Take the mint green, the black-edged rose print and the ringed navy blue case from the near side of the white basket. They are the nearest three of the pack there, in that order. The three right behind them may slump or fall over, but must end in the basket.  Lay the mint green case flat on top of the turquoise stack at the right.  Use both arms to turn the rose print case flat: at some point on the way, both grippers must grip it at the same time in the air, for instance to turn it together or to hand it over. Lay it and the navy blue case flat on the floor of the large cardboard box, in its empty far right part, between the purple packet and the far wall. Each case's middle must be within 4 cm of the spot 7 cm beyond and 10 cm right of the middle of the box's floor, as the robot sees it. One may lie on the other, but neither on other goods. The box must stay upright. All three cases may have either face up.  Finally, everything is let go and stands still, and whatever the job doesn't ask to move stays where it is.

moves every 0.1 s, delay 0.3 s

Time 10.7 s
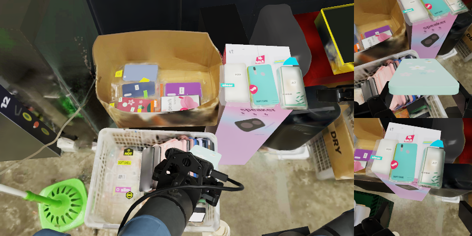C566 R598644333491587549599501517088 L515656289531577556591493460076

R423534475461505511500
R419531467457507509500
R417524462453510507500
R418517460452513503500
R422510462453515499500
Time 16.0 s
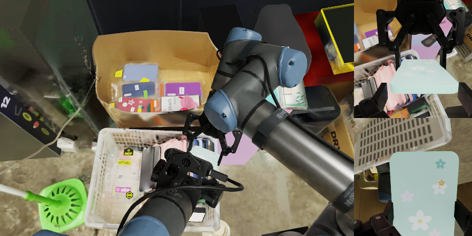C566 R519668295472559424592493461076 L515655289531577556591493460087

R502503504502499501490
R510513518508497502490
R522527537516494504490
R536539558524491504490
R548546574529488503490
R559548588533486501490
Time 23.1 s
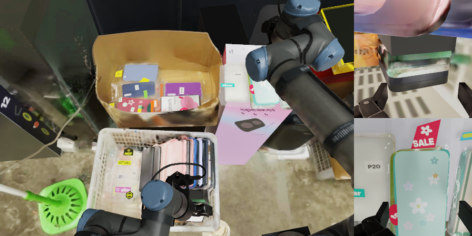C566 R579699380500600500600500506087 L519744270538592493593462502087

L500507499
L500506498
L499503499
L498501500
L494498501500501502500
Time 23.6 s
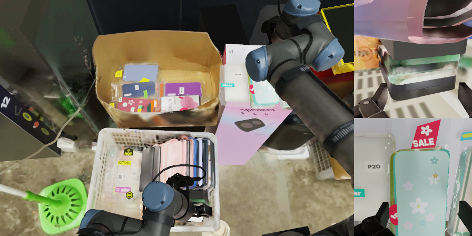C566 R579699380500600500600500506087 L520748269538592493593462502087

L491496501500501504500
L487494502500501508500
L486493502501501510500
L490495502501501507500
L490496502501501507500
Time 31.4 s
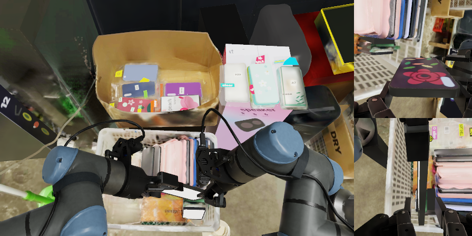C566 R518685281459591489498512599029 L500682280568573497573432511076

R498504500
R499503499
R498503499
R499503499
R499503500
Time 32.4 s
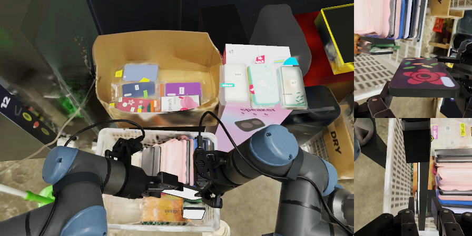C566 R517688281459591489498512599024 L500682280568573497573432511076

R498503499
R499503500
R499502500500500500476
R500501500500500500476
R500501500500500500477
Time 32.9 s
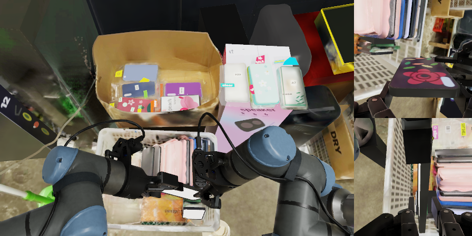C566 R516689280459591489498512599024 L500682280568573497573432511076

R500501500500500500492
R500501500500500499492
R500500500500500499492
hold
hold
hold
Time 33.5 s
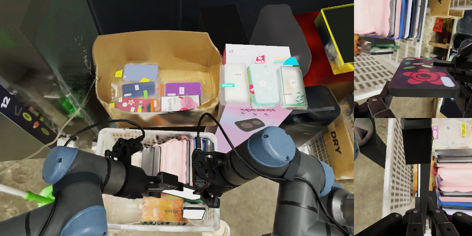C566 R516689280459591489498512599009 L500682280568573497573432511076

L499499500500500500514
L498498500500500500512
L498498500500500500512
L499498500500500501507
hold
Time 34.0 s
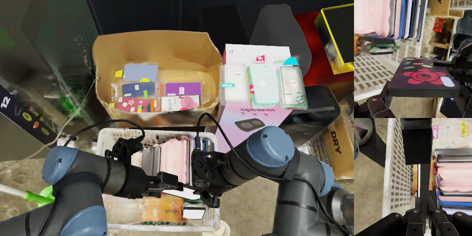C566 R516689280460591489498512599009 L500682280568573497573432511078

hold
hold
hold
R498499504
R494496515503501498492
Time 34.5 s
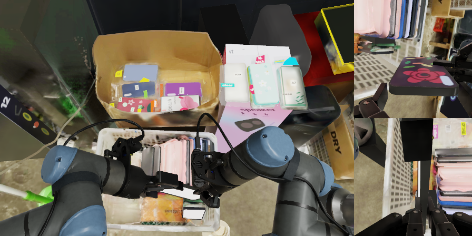C566 R516689280460591489498512599009 L500681279568573497573433511087

R486492532506502495492
R480489551509504492492
R475488568511505490492
R474488583513505487492
R474490595514505484492
R476495606514505482492
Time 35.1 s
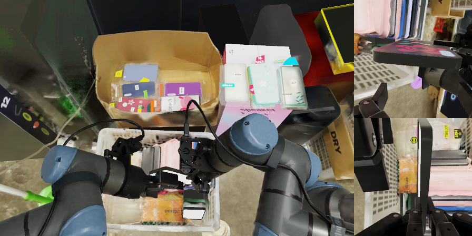C566 R510686293466594498502503600009 L500681279568573497573433511087

R480501613514505481492
R487507618514504479492
R494513618512504478492
R501519615511503478492
R507523608509502479492
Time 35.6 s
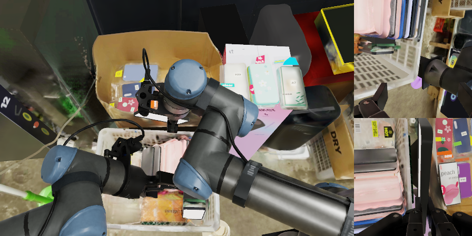C566 R498683339492597522507479597009 L500681279568573497573433511087

R513525598507502480492
R516525584505502482492
R517523568504501485492
R514519550503500488492
R510512531501500493492
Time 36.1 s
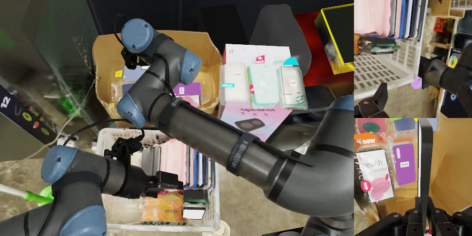C566 R497692389524590537501461592009 L500681279568573497573433511087

R504506514500500497492
R502501503
hold
hold
hold
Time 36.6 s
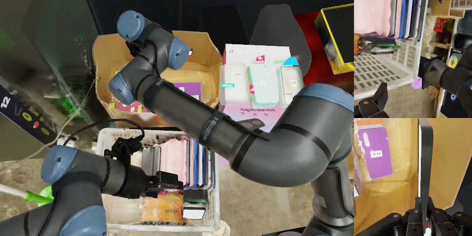C566 R501698407536584540497458591009 L500681280568573497573433511087

hold
R501512506
R505543519
R513584534500501500492
R524615540
R532622537501502499492
R535609528
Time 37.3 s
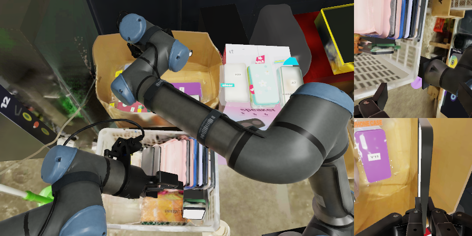C566 R502707411535584541497458591009 L500681280568573497573433511087

R527575517
R515536507
R504510501
R501502500
hold
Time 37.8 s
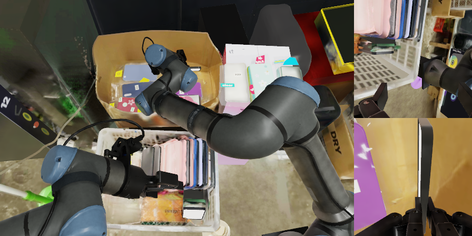C566 R514752424537583541498457590009 L500681279568573497573433511087

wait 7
R500505502
R500509505
R500513507
R500512507
R500508504500500501518
R500503502500500501518
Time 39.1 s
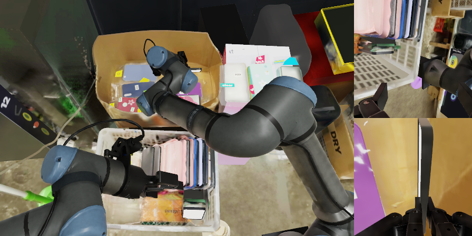C566 R515755425537584541498457590009 L500681280568573497573433511087

R500503497496500500518
R500506492493500500507
R500509489489500500500
R500510488489500500500
R500507492492500500500
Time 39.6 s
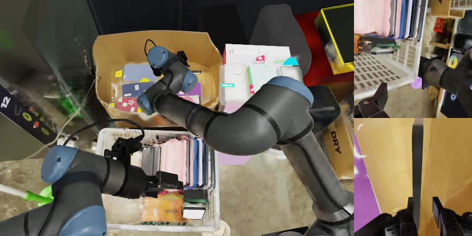C566 R514758426537585538498459591027 L500681280568573497573433511087

R500507493493500500500
R500507494493500500500
R500507494493500500500
R500507495494500500500
R500506496495500500500
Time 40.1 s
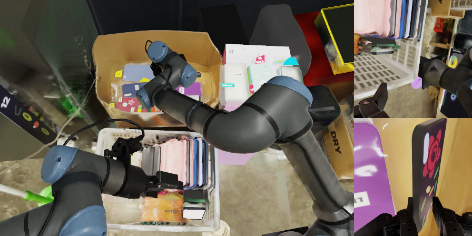C566 R515762422537589526498473596027 L500681280568573497573433511087

R500505497496500500500
R500504497
R500504498
R500497497
R499491497
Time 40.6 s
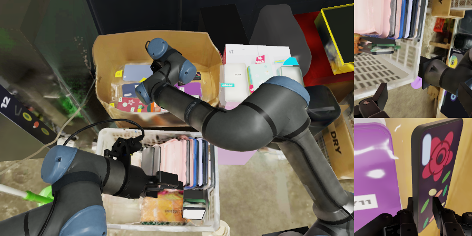C566 R515765420537591518498481598027 L500681280568573497573433511087

R499485496
R498482497
R499487498
R499493499
R499498500
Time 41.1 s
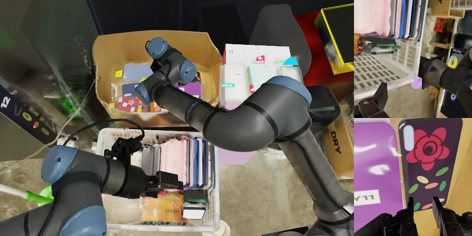C566 R515763419538591518498482598027 L500681280568573497573433511087

R499498500
R499498500
R499498500
R499498500
R499498500
R499498500
R499498500
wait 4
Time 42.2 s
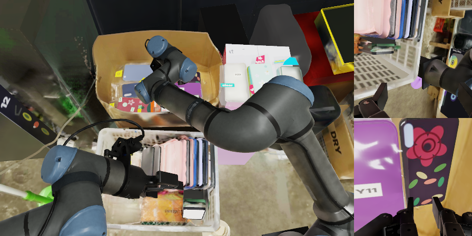C566 R515760418538591518498482598027 L500681280568573497573433511087

R499491499500500502500
R495469495501500507500
R492438489501499514500
R491411482501498520500
R492395475501496523500
R494392469502495524500
R497400467503494522500
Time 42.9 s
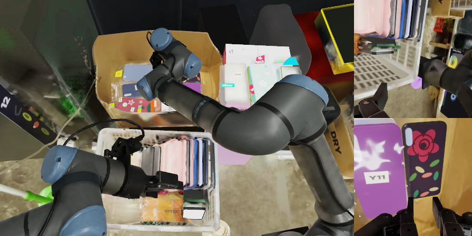C566 R513746415527595519499481598027 L500681280568573497573433511087

R500419469503495518500
R501447479503496512500
R502477490501498506500
R501495498
hold
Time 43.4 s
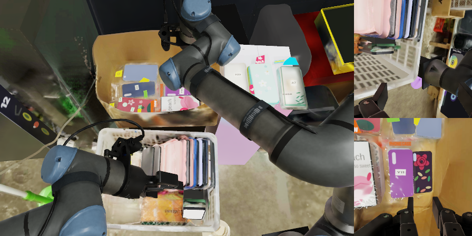C566 R511702402492597521498478598027 L500681280568573497573433511087

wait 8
L500503500
L501511501499501502500
L503522502499502504500
L505534502498504506500
L507543501498504508500
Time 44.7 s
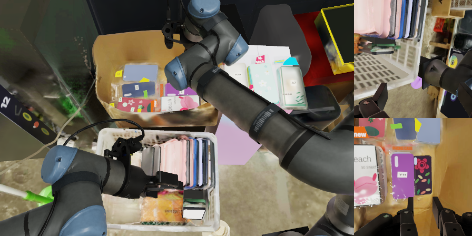C566 R511699400489597522498478598027 L500682280568574497573433511087

L510550500498504509500
L513554498499503511500
L515556495500503511500
L516557492500503511500
L517555489501502510500
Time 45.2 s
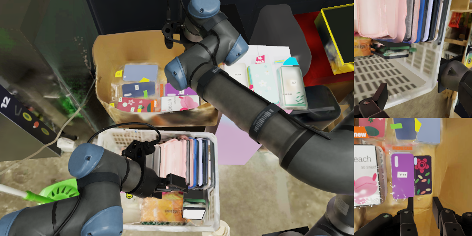C566 R511699400489597522498478598027 L503699280559581492581442509087

L516551487502502510500
L515545485503501509500
L513539484503501507500
L511531485503500505500
L508523488502500504500
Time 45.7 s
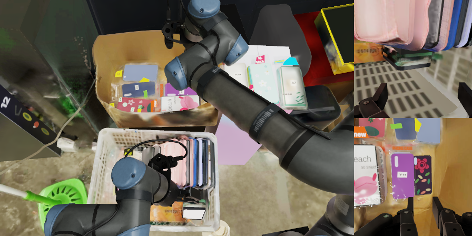C566 R511699400489597522498478598027 L511724276544589491590456505087

L505514492
L502506496
hold
hold
hold
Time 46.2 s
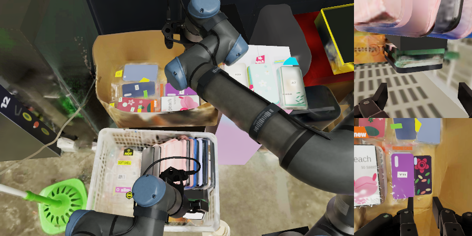C566 R511699400489597522498478598027 L515735271538592493593463503087

hold
L502506501
L505511501
L507515501
L506512500
L505513501500501500500
L506514501
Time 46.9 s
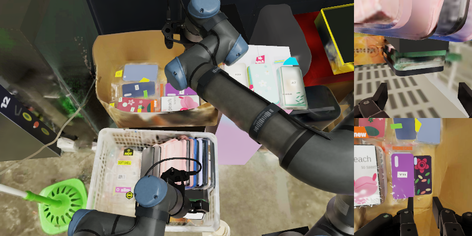C566 R511699400489597522498478598027 L516738271538592493593463503087

L507516501
L506512500
L503510500
L501509499
L500509499
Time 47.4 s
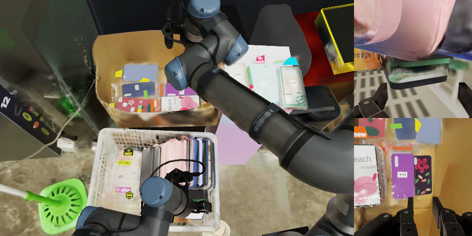C566 R511699400489597522498478598027 L519744272537592493593463502087

L500509498
L500507499
L500506499
L499503500
L498501500
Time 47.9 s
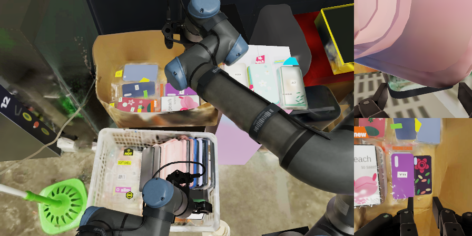C566 R511699400489597522498478598027 L519748272537592493593463502087

L494498501501500502500
L491496501501501504500
L487494501501501508500
L486493502500501509500
L491495501500501507500
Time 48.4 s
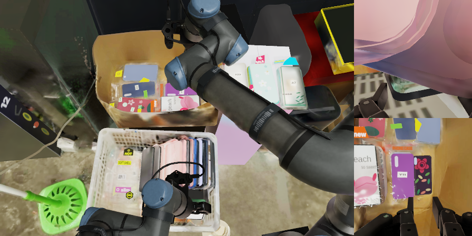C566 R511699400489597522498478598027 L518748272536593493593464502087

L491496501501501507500
L490496501501501509500
L492499501501501508500
L497505501500500504500
L501507500
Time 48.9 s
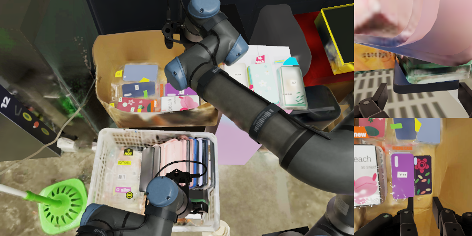C566 R511699400489597522498478598027 L513746272524597493597476500087

L500506499
L501503499500500500460
L500501499500500500460
L500500500500500500460
L500500500500500500460
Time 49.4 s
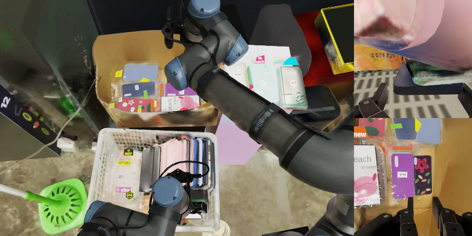C566 R511699400489597522498478598027 L512747272519598493598481500087

L500494500500501500460
L499488501500500500460
L499483501
L499486502
L499486501
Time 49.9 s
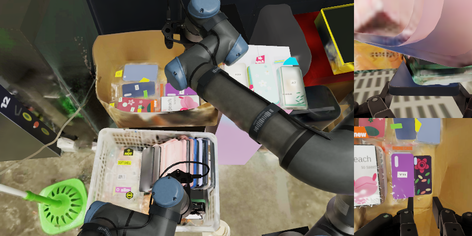C566 R511699400489597522498478598027 L512746272519598493598481500076

L499485501
L499483501
L499486502
L499486502
L499485502
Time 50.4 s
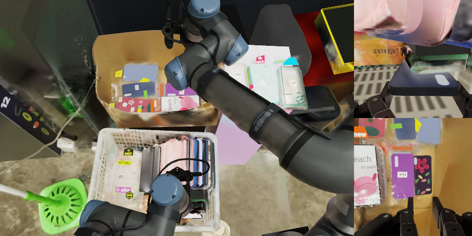C566 R511699400489597522498478598027 L511740272519598493598481500076

L499483501
L499486501
L499492501
L500497501
hold
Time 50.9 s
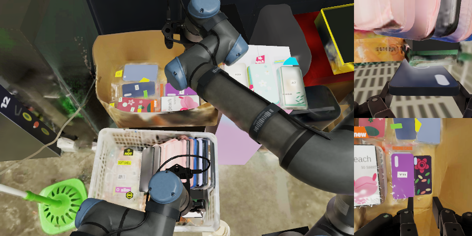C566 R511699400489597522498478598027 L511733272519598493598481500076

hold
L499498501
L496492503498499497490
L492484505496497494490
L490474507494495489490
L488466508494494486490
L486458509495492483490
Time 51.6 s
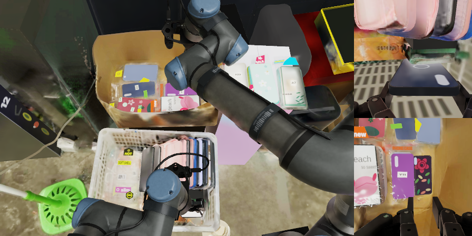C566 R511699400489597522498478598027 L510730273521597492598479501076

L486452510497490481490
L487446512499488479490
L488442514502487478490
L488440516504485478490
L489441517507484479490
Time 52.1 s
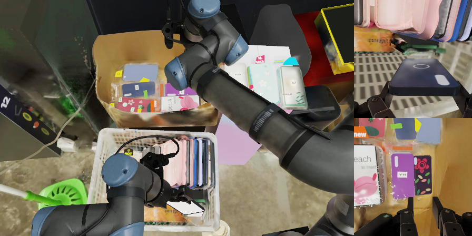C566 R511699400489597522498478598027 L504712276546588489588456515076

L490444518509484481490
L491450517510485484490
L492458515509487488490
L493468513507489491490
L495480508505493495490
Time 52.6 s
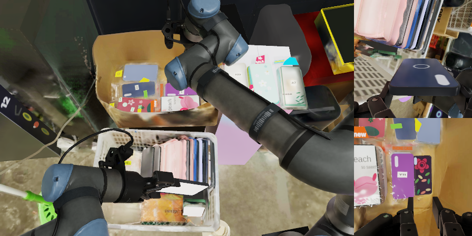C566 R511699400489597522498478598027 L499686283572568512564428527076

L498491504503497497490
L499498501
hold
hold
hold
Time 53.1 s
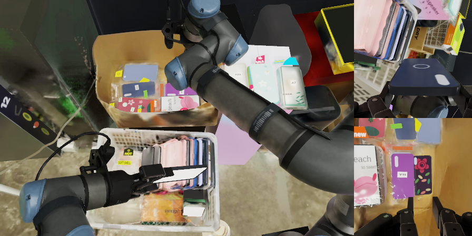C566 R511699400489597522498478598027 L496675287576559527552419527076

hold
R497496492
R487486469498497501500
R475472435495494502500
R467460401492491504500
R470455376490489504500
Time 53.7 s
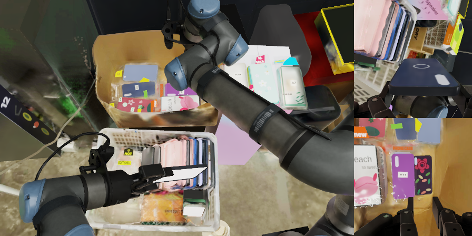C566 R511698399489597521498478598027 L496675287577558527552419527076

R480455360488488504500
R493460355487487503500
R507467359487488503500
R518476371488489502500
R525484391489491501500
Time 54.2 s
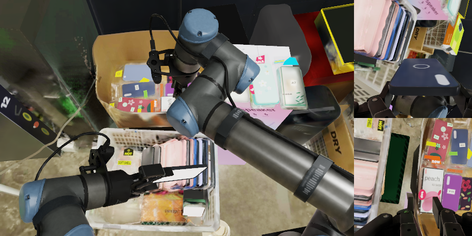C566 R501681348482598504483493598027 L496675287577558527552419527076

R524491417491492499500
R517495449495495499500
R508498478498498500500
R503499495
hold
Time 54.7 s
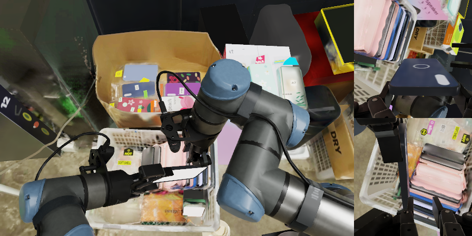C566 R511672298482597484468509594027 L496675287577558527552419527076

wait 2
R500503499
R499505499
R498507498
R498506498
R499507498
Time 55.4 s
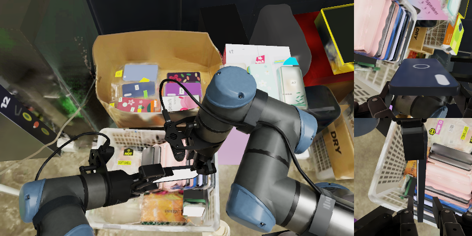C566 R513673295482597483467510594027 L496675287577558527552419527076

R499506499
R499504499
R499503499
R499504499
R499504499
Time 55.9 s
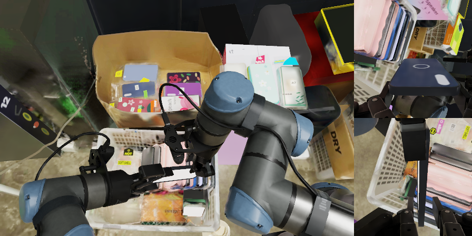C566 R512675294482597483467510594027 L496675287577558527552419527076

R499504500
R499503500
R499504500
R499503499
R499504499
